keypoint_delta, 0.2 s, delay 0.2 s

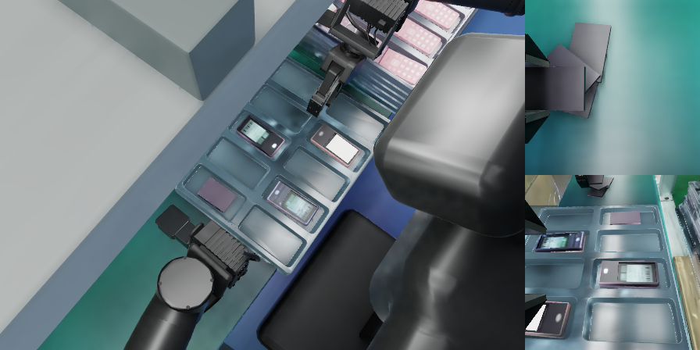R 117 790 397, -36 80 -47, 49 60 64, 57. L -94 895 65, -13 98 -14, 63 18 76, 41. Camera 944, 0 95 30, 100 0 0

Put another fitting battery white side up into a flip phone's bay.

R497502497495488493497499496 L496489500504499504511506512
